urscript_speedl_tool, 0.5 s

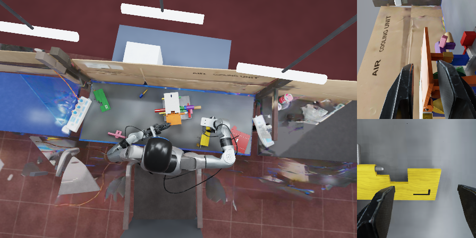R 184 1200 143, -34 94 6, 18 0 98, 59. L -52 1145 142, 93 0 37, 0 100 0, 20. Camera 1270, 0 99 15, 100 0 0

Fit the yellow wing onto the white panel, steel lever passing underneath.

speedl(in_tool([0.005, -0.001, 0.016, 0.00, 0.01, -0.02]), a=5) # right
rq_move(70) # right
speedl(in_tool([0.000, 0.000, 0.000, 0.00, 0.00, 0.00]), a=5) # left
rq_move(191) # left
